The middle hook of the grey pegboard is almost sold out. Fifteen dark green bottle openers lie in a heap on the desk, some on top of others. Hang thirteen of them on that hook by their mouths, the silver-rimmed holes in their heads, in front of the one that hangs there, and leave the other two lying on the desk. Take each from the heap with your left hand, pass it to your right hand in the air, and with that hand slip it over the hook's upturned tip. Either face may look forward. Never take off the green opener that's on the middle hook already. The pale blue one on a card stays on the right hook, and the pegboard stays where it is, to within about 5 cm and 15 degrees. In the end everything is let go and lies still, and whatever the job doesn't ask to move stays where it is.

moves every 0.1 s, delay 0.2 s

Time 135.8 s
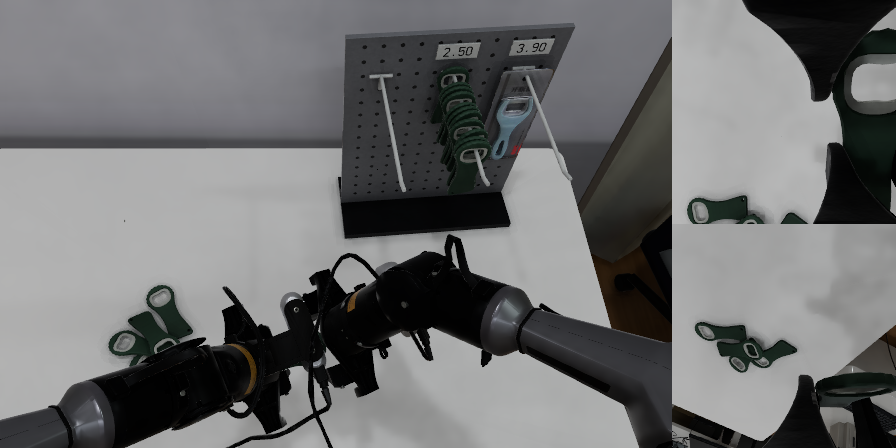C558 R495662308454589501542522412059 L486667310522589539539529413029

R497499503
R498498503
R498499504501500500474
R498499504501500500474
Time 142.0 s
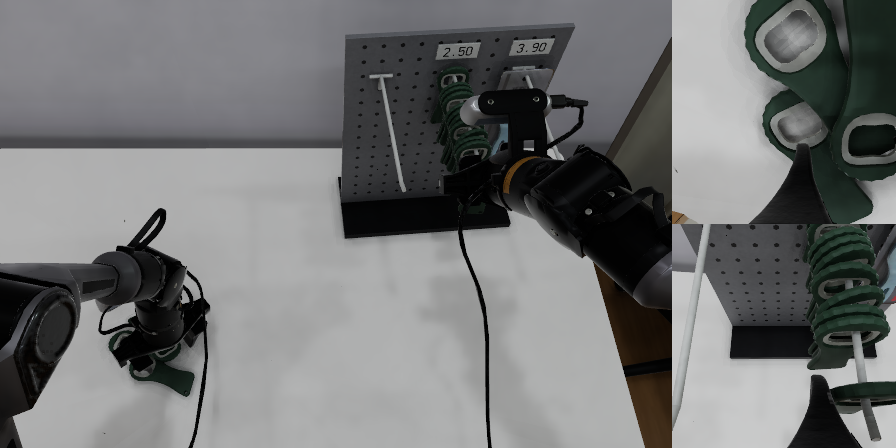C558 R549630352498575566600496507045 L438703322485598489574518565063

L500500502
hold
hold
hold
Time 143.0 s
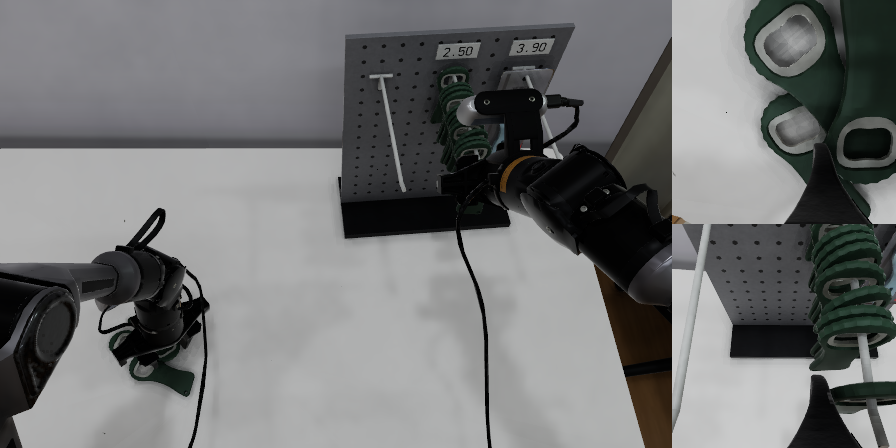C558 R548630353498575566600496507045 L438703322485598490573518566045

R499499515 L487481520504501498489
R499499513501501500514 L476487535509501497490
R499499510501501500514 L468494544512501497490
R500499506501501500510 L460498547514501497490
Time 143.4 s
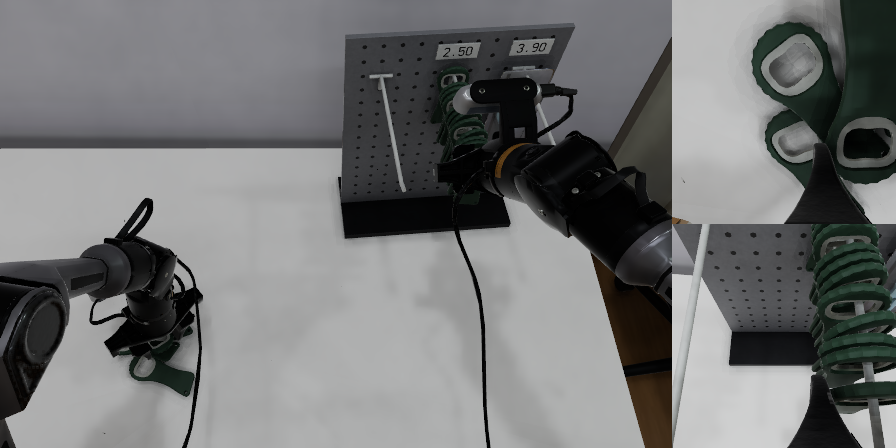C558 R548631357498575566600496507047 L435700326485599492573516566045

R501498503 L457502546514501498490
R502495497501501500510 L461505536511501500490
R502492492502501500510 L467508528508500500490
R503488481502501500505 L480512517505500500490
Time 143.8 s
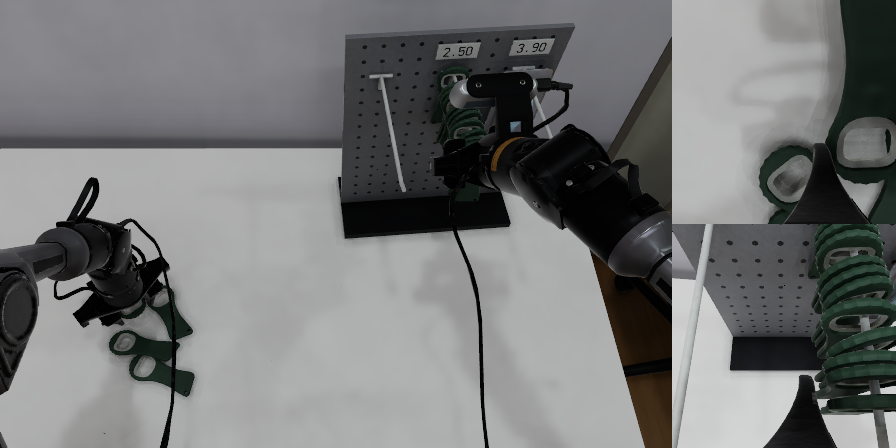C558 R547631359498575566600496507061 L421700340488599505573505568045

R504486470 L491515510503501500490
R505487459 L499512505
R507490451 L501509503
R508494449498502499500 L501504503501500500515
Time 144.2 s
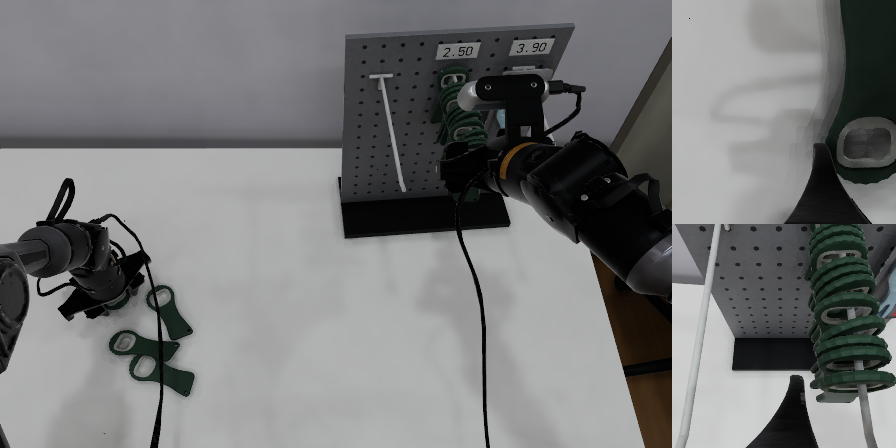C558 R548627354498573568600497507068 L414705344488599509572502570045

R508497450497502499500 L501501502501500500515
R508499460497502498500 L501497500500500500510
R507500468497501498500 L502494499
R506501480 L499480499497500500500
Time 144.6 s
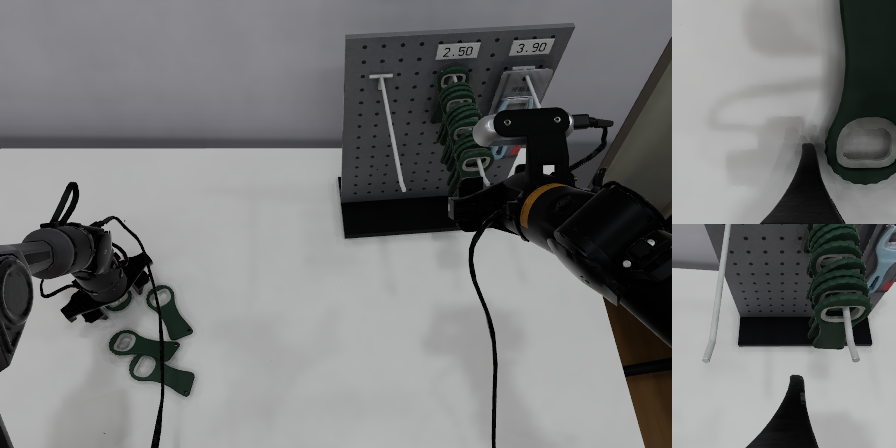C558 R549623339497573568600497507068 L414707345488599510572502569058

R505502488 L496467500495500499500
R504503493 L489450507492500497540
R504503495 L485441514491500494540
R504503495 L483441517492501492527
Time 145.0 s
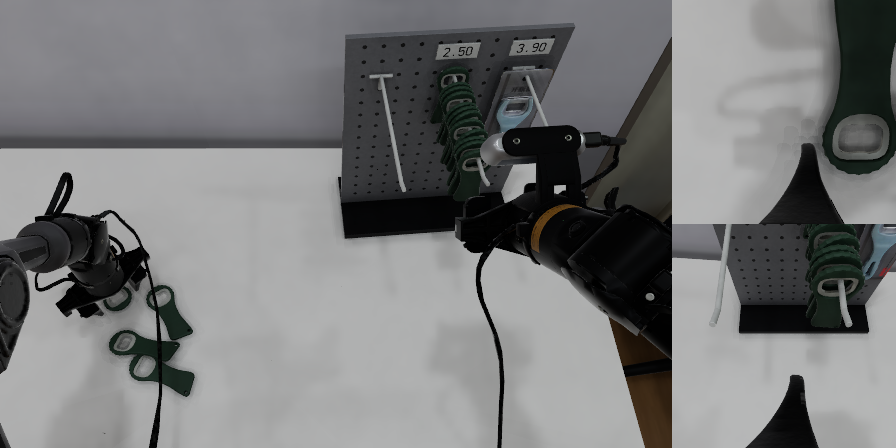C558 R549622333498574567600497507068 L413702346488599507572504569065

R504503495 L485444517493502490508
R503502496 L489466514496503492500
R502501498 L494489511498503494500
L499507505499502496500
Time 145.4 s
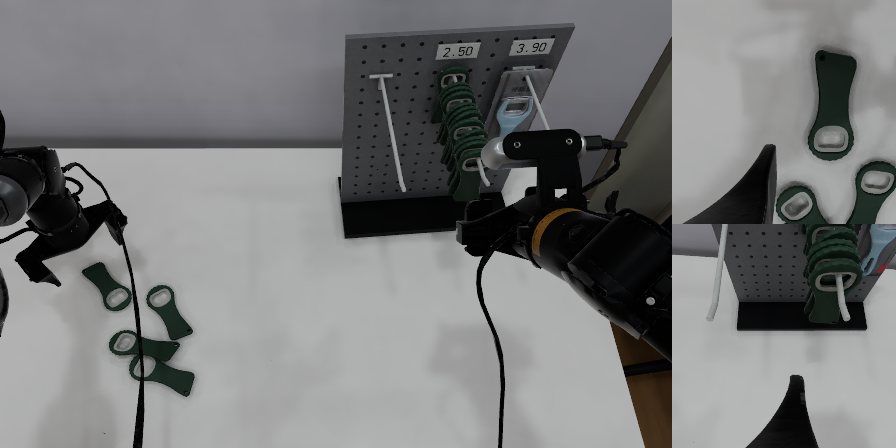C558 R550622333498574567600496507068 L407685352493600501571504570098

L502512503
L503507502
L502502503
L502499503
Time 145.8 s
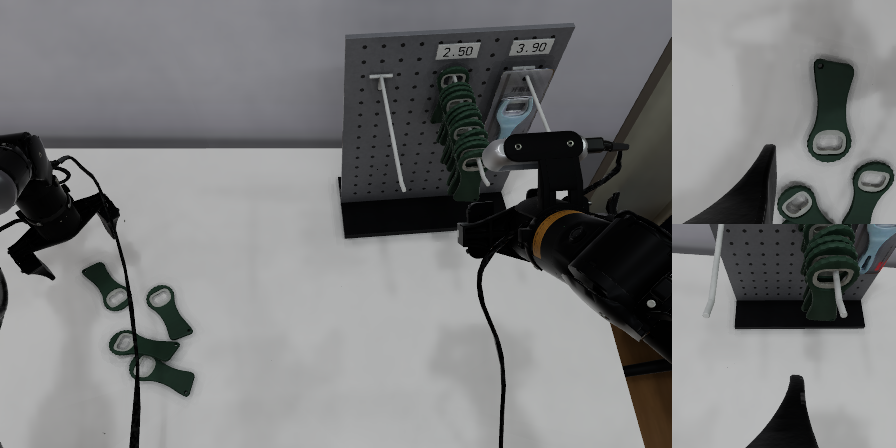C558 R550623332499575566600496506068 L405684355498600498572503569099

L502499502
L502498502
L502498502
L502498502
L501499502
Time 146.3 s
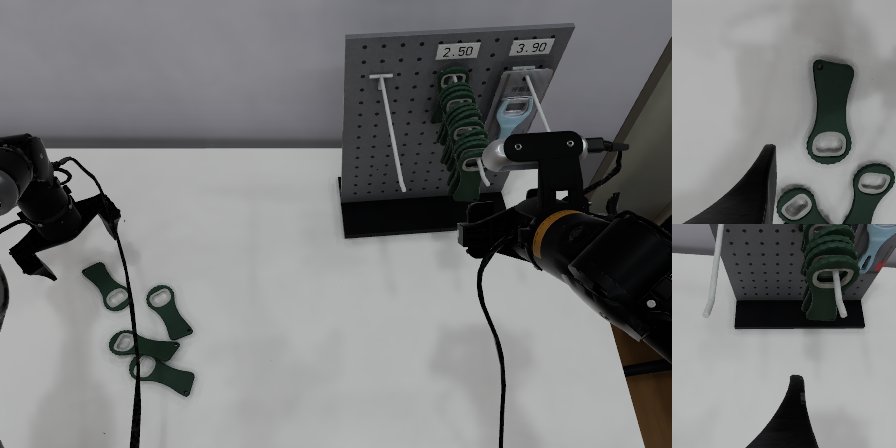C558 R550623332499575566600496506068 L405685355499600498573503569099

hold
hold
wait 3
L499509501501500501460
L499518501501500501460
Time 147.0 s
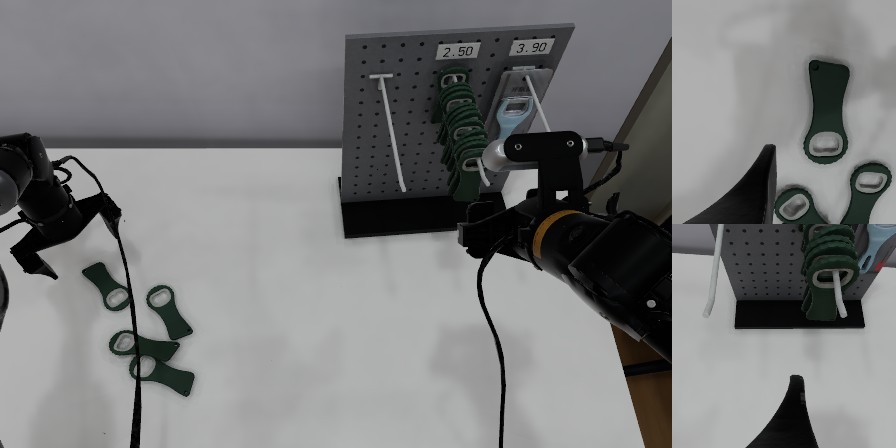C558 R550623332499575566600496506068 L405685355499600498573502568099

L498533500500499501463
L498546495499499501482
L499549493498499501494
L499546492
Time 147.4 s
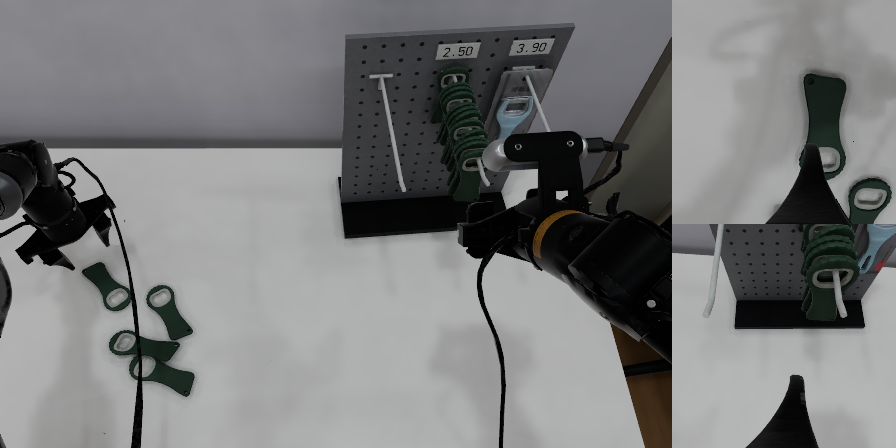C558 R550623332499575566600496506068 L405690357498600502573500568052

L499536493
L499527493497499501500
L499518493497499501500
L499511493497499500500
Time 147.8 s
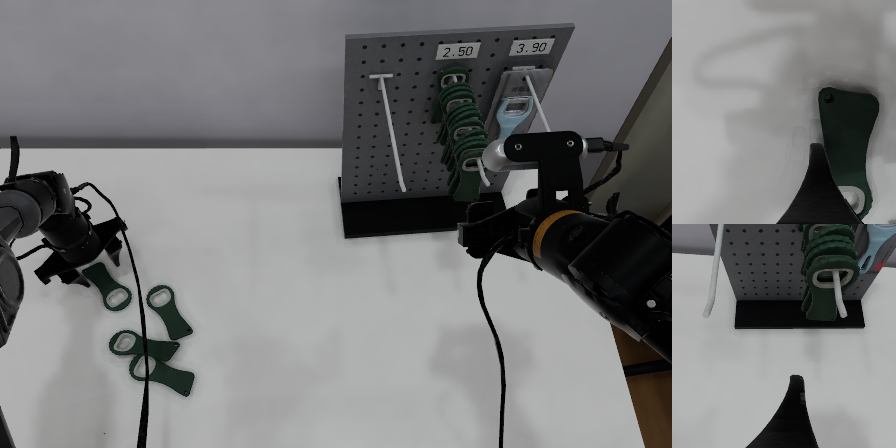C558 R550623332499575566600496506068 L405703356498600501573500569049

L499507495
L499505495
L499504495
L499503496
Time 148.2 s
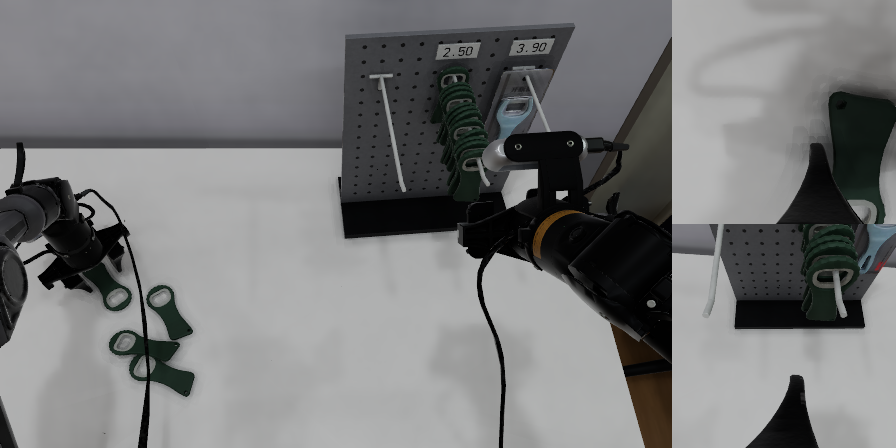C558 R550623332499575566600496506068 L405706355498600500572501569049

L499503496
L500503496
L500503496
L500502497
L500502497
L500501498
hold
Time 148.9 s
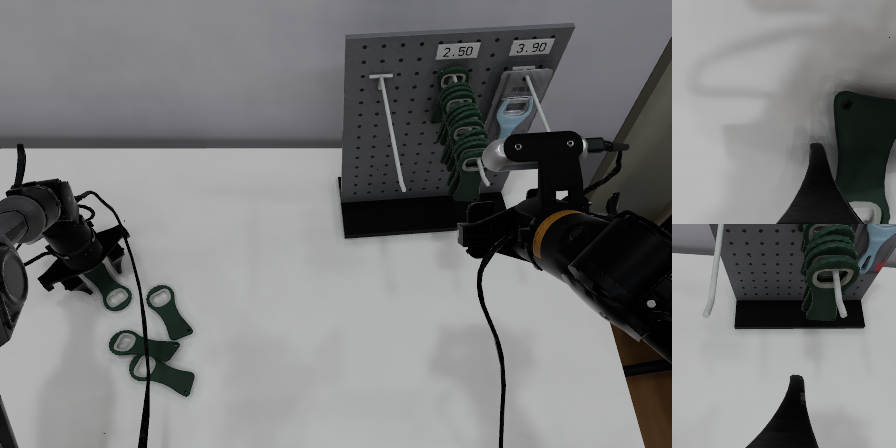C558 R550623332499575566600496506068 L405706355498600499572502569049

hold
hold
R495510496495507510500 L500500499500500500468
R490520491489514520500 L500500500500501500468
R484532485482524530500 L500494499499501500481
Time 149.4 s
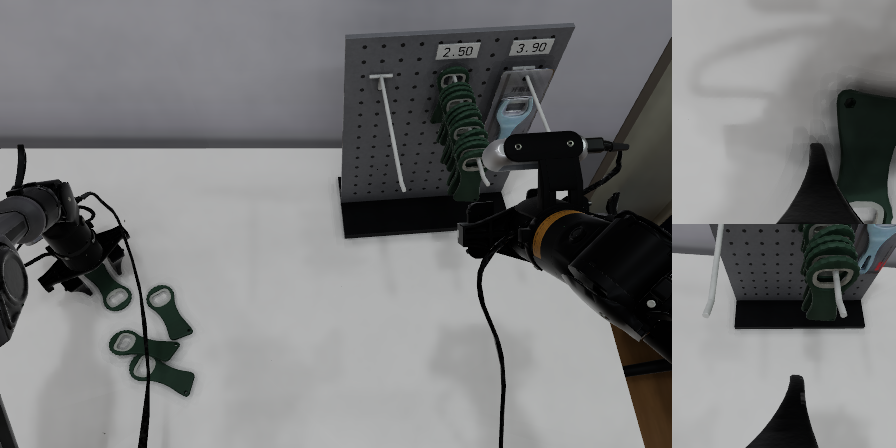C558 R550623332499575566600496506068 L405707354498600499572502569049

R479539482477530536500 L500488498499500500487
R480539482476532535500 L507476499500499500487
R481536483476532532500 L513463502501498499487
R481531484477532529500 L532461507504494497490
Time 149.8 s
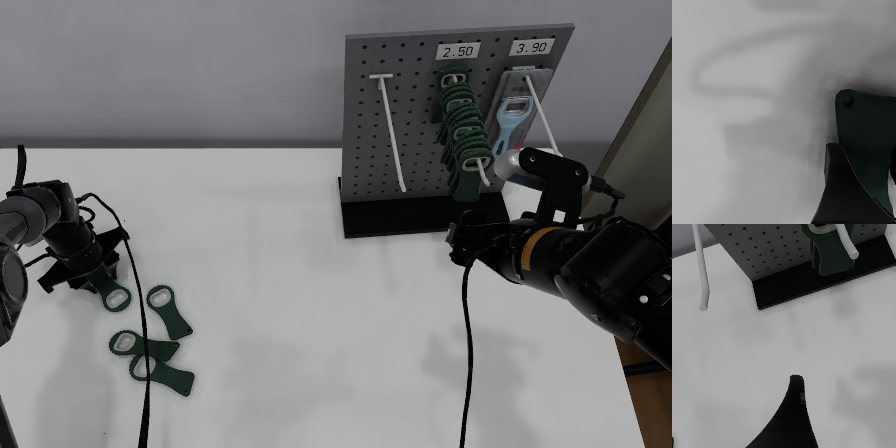C558 R545632326490584553594525478068 L405706354498600498572503569031

R482529485477532527500 L551465510507491495490
R482527485477533526500 L571475509508488493490
R483525485476533525500 L582483507509486491490
R483523486476534523500 L585486502508484489490
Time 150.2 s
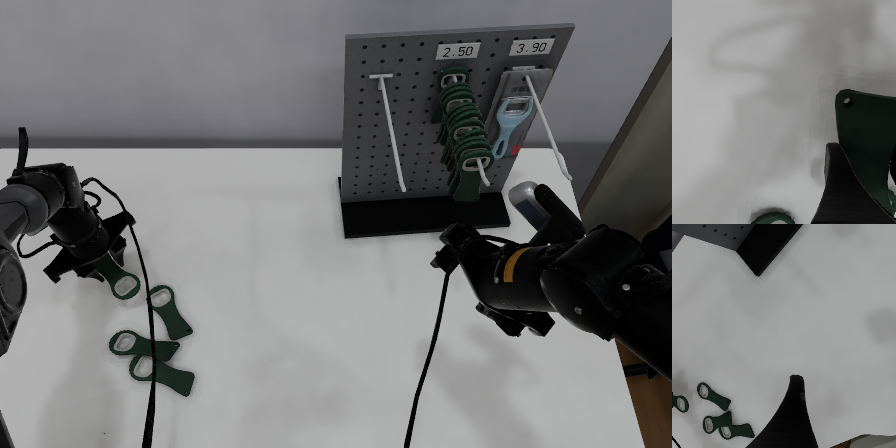C558 R539641320478591536569540440068 L414696354500600500567500574031

R483521487475534522500 L585485498508484489490
R484519488476534521500 L583484492506483488490
R484518490476534520500 L582483487506483487490
R484517495481527515500 L580483481504482487490
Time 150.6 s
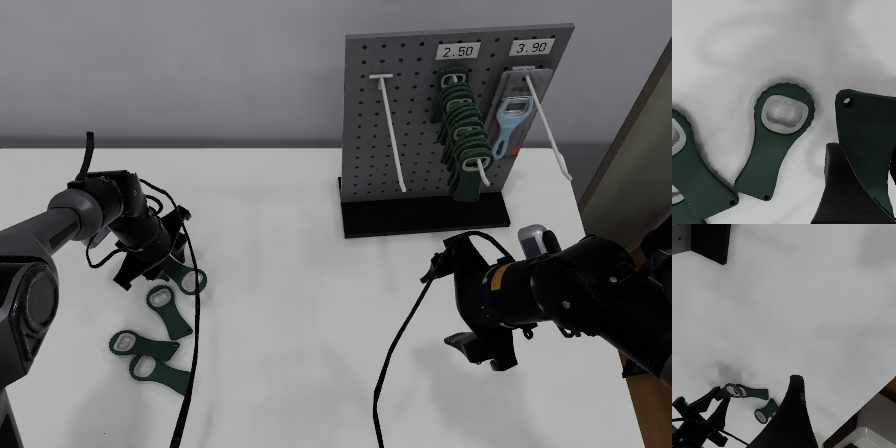C558 R533647315466592522531533411068 L440693353509599507553489584031

R485517501485520511500 L578483476503482486490
R485517506492511506500 L576483470502482486490
R484518509497504503500 L574482465501481485490
R483518510 L570482459499481484490
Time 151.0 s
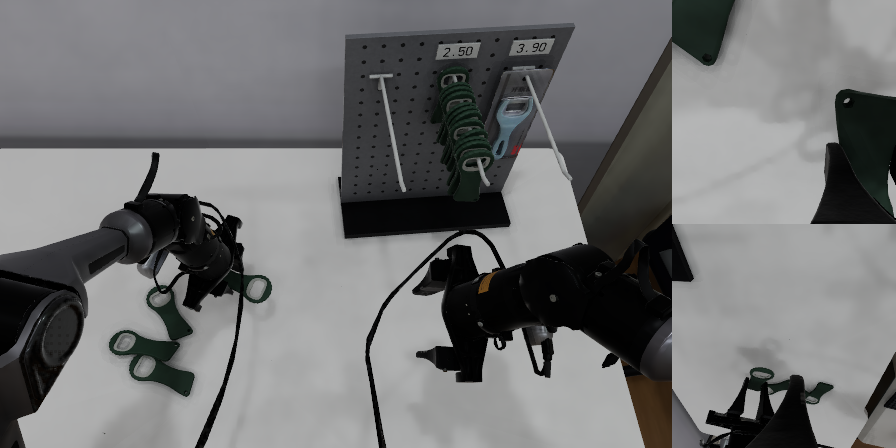C558 R528651314458589515502517402068 L466690345519597512535482592031

R482517511 L567482455498480484490
R483514509 L554484459497483486490
R485511509 L544486463497487489490
R489506507500501501500 L527489477499493493490
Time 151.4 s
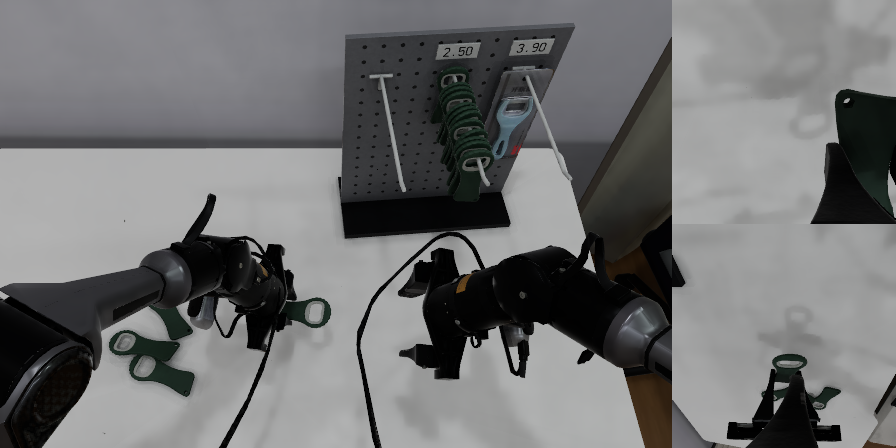C558 R525657316458590514500515401068 L488687330530594515512481597031

R492503505 L516491488501497495490
R494500504 L508493497502499497490
R495500504 L506493500
R496499504 L506493501
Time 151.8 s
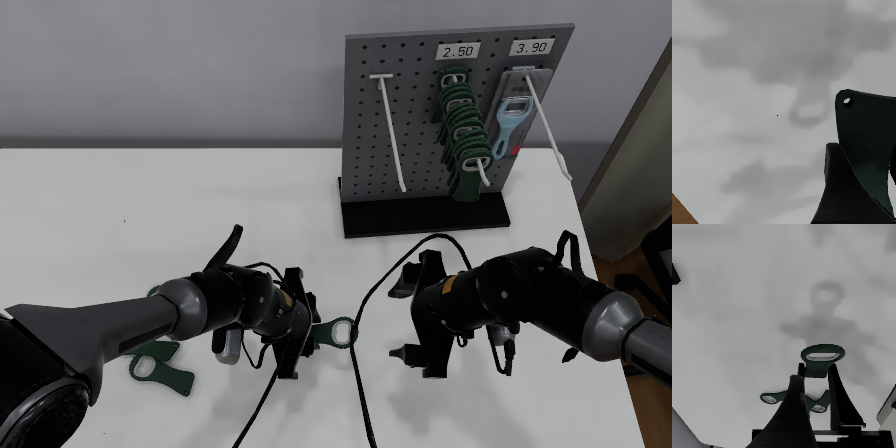C558 R522660317458590514500515401068 L496685322534593515503483599031

R496499504 L505493501
R497499503 L505493501
R498500502 L504495501
L503497500
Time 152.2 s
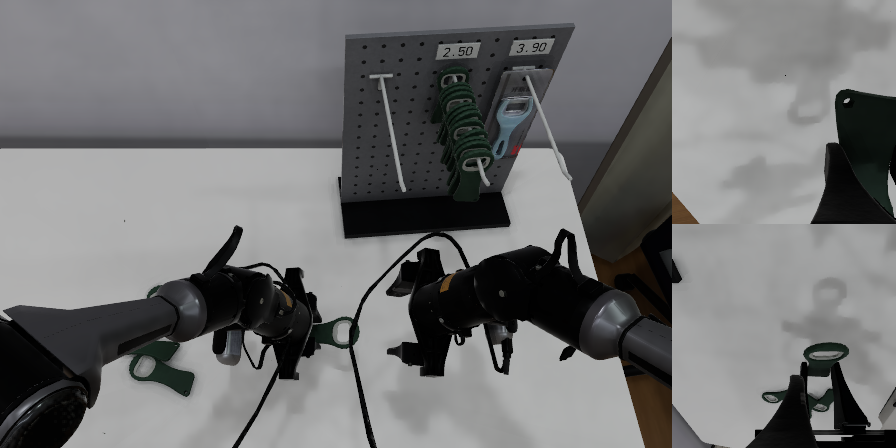C558 R522660317458590514500515401068 L496685322535593515503482598031

L502498500
hold
hold
hold
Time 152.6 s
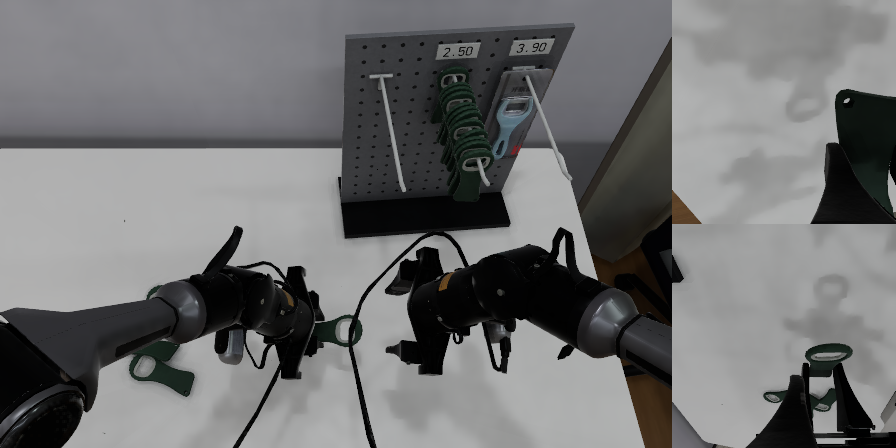C558 R521660318458589514499516401068 L497684322536592516503481598031

R492508503500499501490
R485515506501499501490
R474528509502499501495
R467536511503498500500
R468538510503497500500
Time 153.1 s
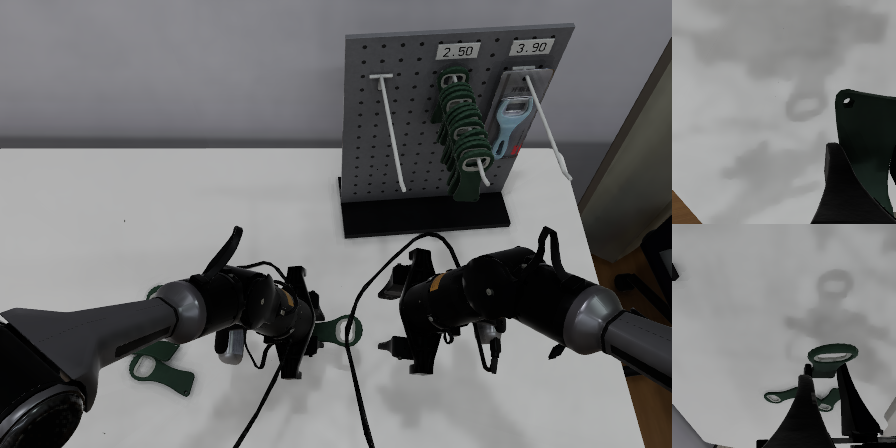C558 R518663319457589514499515401059 L497684322536592516503481598031

R471535508502497500500
R480525505
R487517503
R494508502
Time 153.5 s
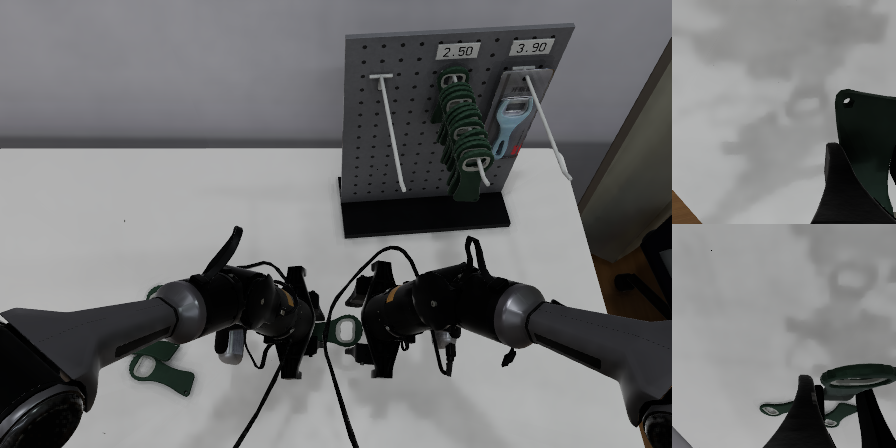C558 R508676321457589514501516401059 L497684322536592516503481598031

R497503501
hold
hold
R500500500500499499474
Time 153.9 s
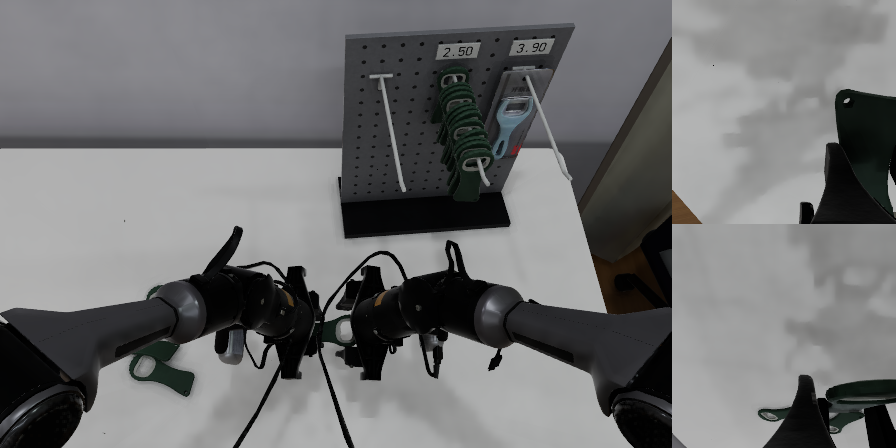C558 R506679322456589515501517401059 L497684322536592516503481598031

R500500500500499499474
R503499499500499499487 L497499500500500500540
R505498499500499499488 L494497499500501500540
R516490498500498499488 L478495499498503503540
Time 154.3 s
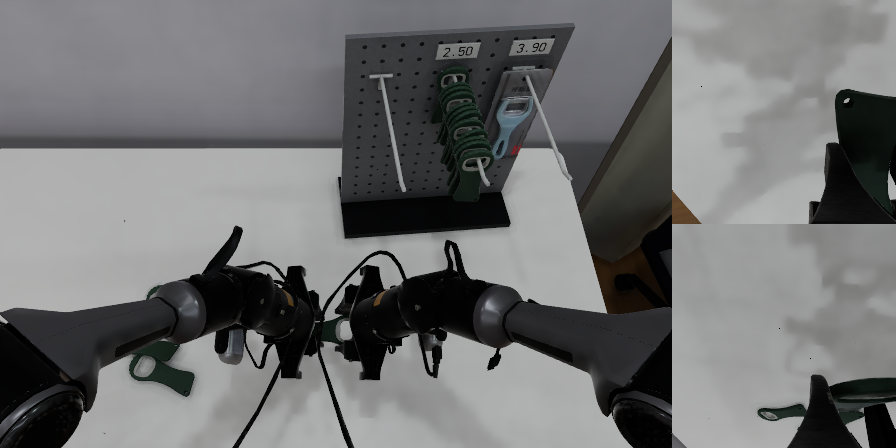C558 R505679322456589515501517401045 L497683322536592517503481598036

R527483496501497498490 L463495499496505507539
R537472497508484493490 L442499503492508514525
R541466499515473488490 L428503507489512519510
R540459505524459480490 L419503514487512523500
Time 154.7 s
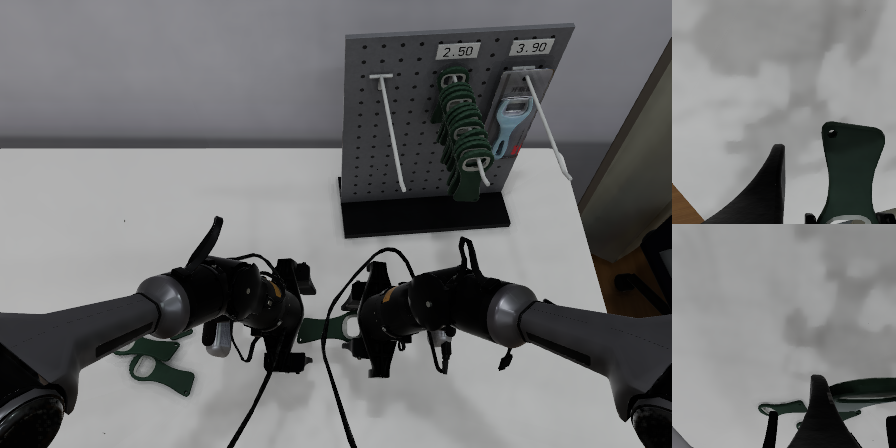C558 R509675322456589515504519402045 L491680323534593515505482598093

R539454510531450475490 L415502517487511524500
R541449515534448470490 L413502512485508524500
R543444519535448467490 L413500508484506524500
R549440521534452463490 L418500503484503522500
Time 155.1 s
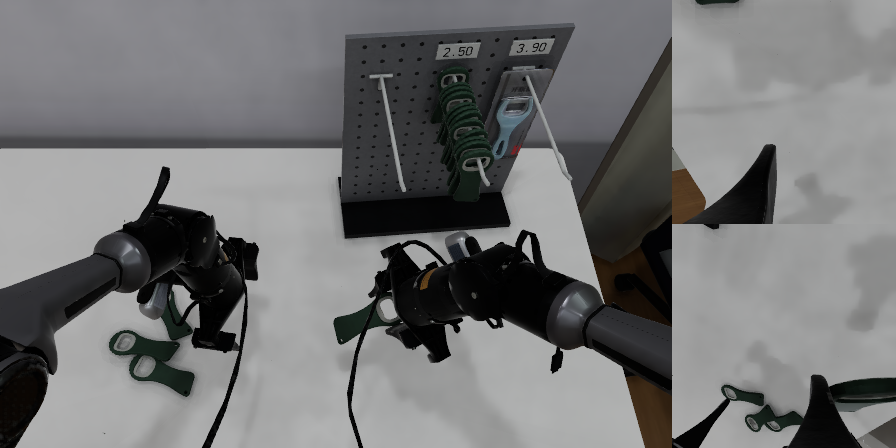C558 R521663323466592521551537422045 L467679329513599501519497598098

R553437521534455460490 L422500500484501520500
R556435520532462458490 L440509496487501514500
R557434520530467458490 L457518493489500510500
R545446522524478468490 L476521492492500505500
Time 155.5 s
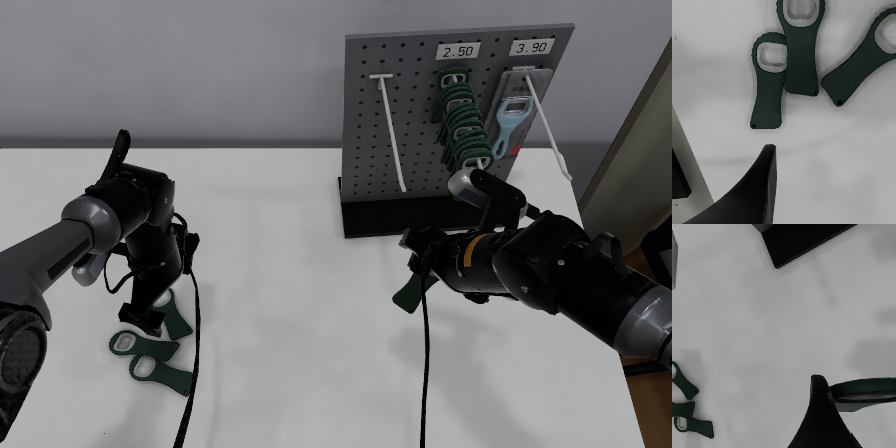C558 R536644329483589542593528478045 L441677331491599486520516597098

R532458525518487477490 L489520493494501502500
R517477520510495489490 L494513494496501501500
R508490515505499496490 L495510495497501501500
R504498509 L496508495
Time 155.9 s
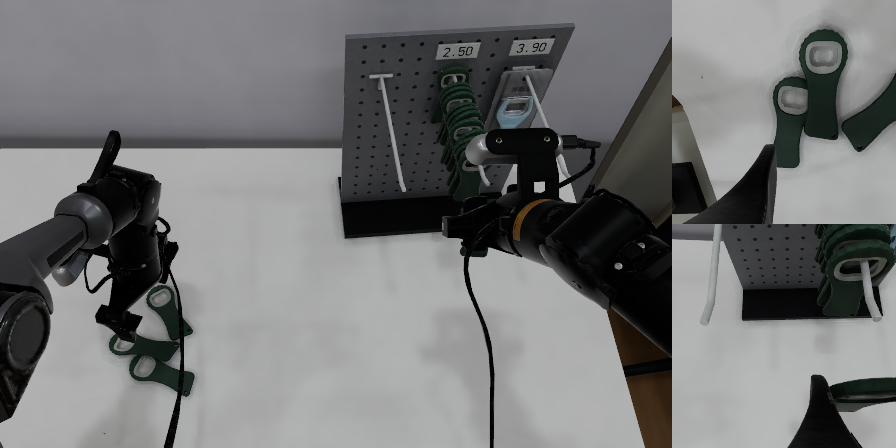C558 R548629336497579561600500506045 L434681330486597480518523596098

R503500506 L496507495
R503498504 L495507495
R503497504 L495507495
R503497504 L496506496
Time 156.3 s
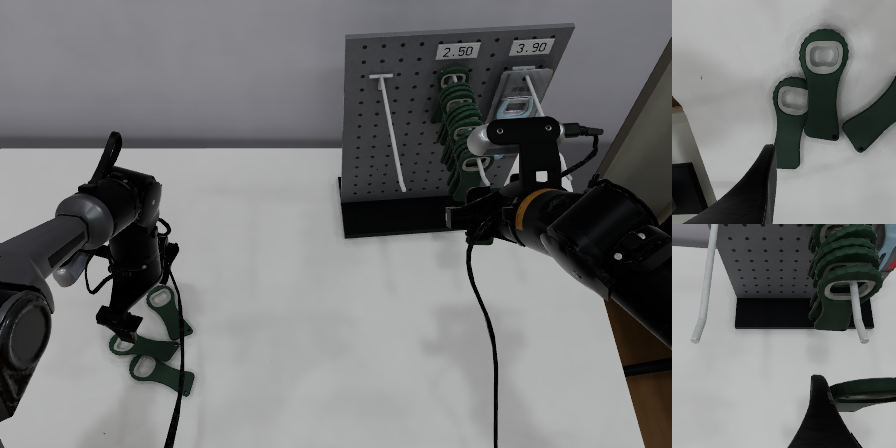C558 R549628339498578563600496507045 L434682330485597479519523595098

R503497503 L497504498
R502497503 L498502499
R501498502
R501498501
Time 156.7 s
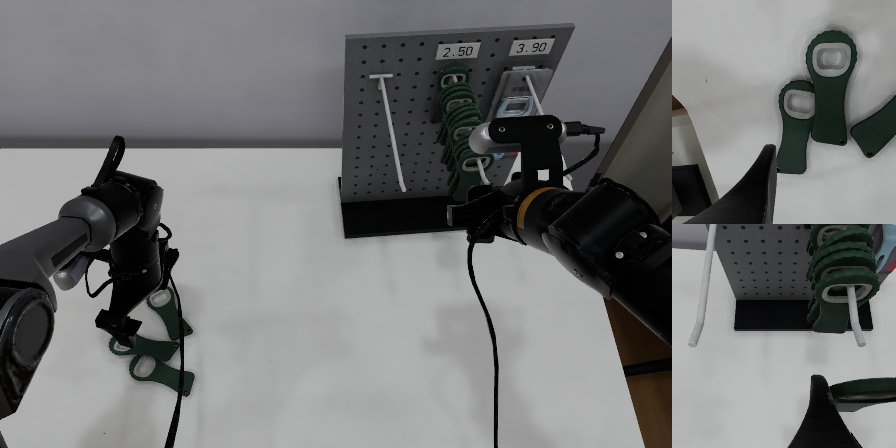C558 R549627339498577563600496507045 L434683329485596477520525595098

hold
hold
hold
R499500503 L500506500500499498460
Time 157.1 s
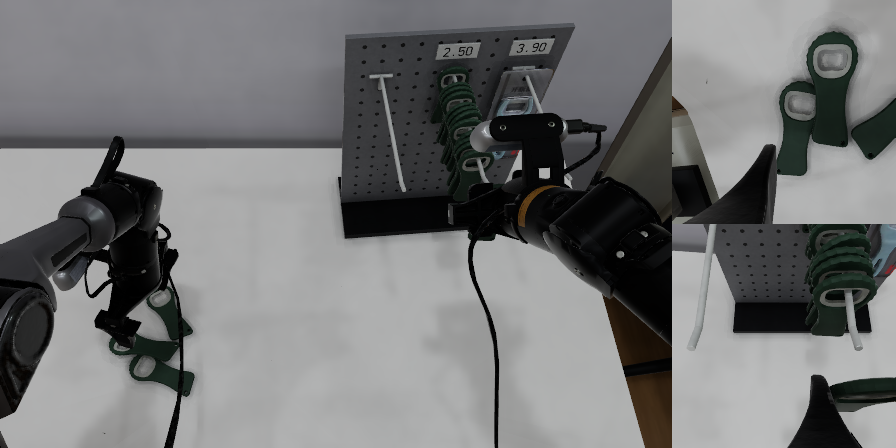C558 R550627340499577564600496507045 L434683329485596477520525595098

R499501507 L501513499500499496460
R499503512 L500524496499498493461
R498504515 L500532494499498492481
R497505515501500501490 L499536492498498492493
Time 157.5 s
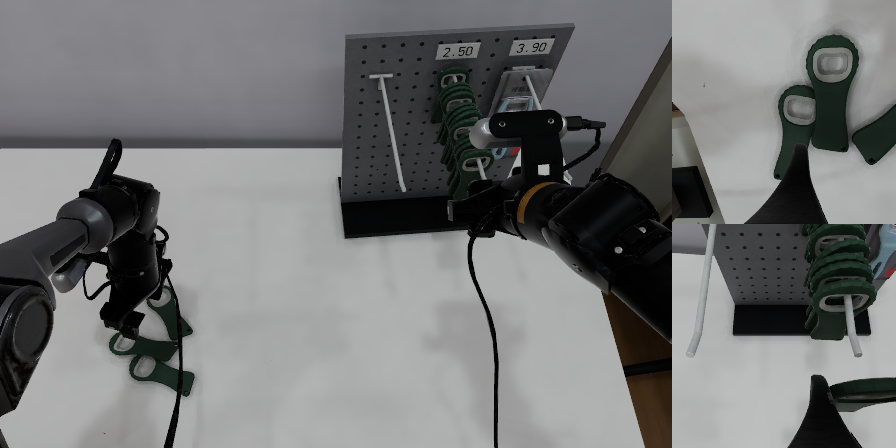C558 R550627341499577564600496507045 L433685329485596478520525595066

R497506514 L499536492499498493500
R497506513 L500531493499498496500
R497506513 L501527494
R497505513501500501490 L501520495
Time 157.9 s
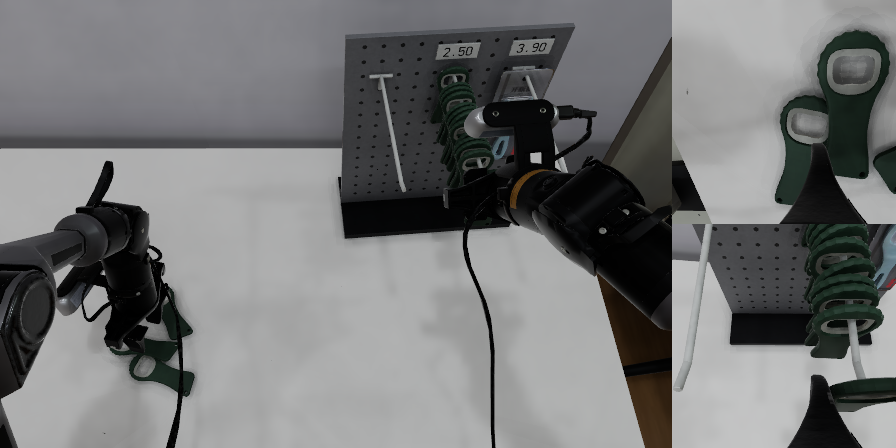C558 R549628347499576565600495507045 L431698326493597475520526594047

R497505512 L501515496
R497504508 L501508497
R499502505 L502504498
R499501502 L502502499
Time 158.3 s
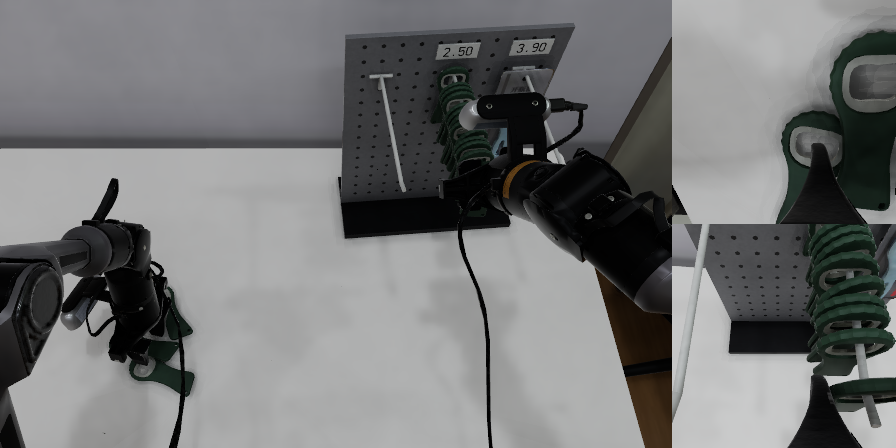C558 R549630350499575566600495507045 L431704324494596474521526594047

hold
hold
hold
R498501504 L501500499499498500470
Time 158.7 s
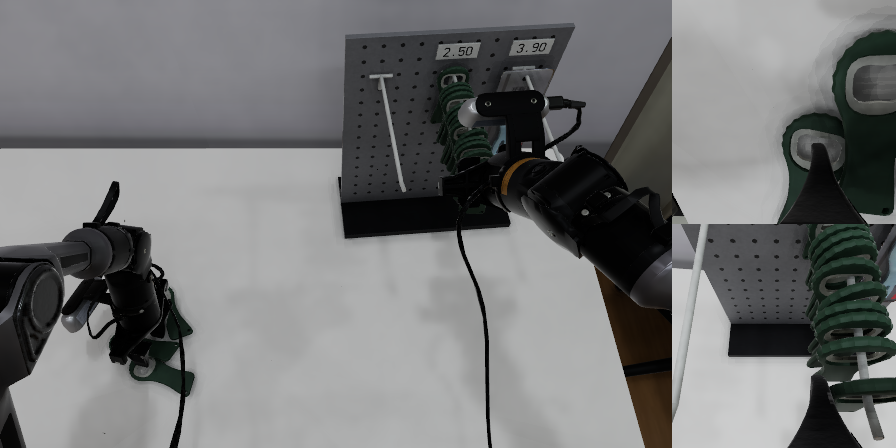C558 R549630352499575566600495507045 L431705323495597475521526594047

R498501509 L501500499499498500470
R498501512500500500514 L501493499499499500483
R498501513500500500514 L501487499498499500488
R499500507500500501510 L505473500499504499488
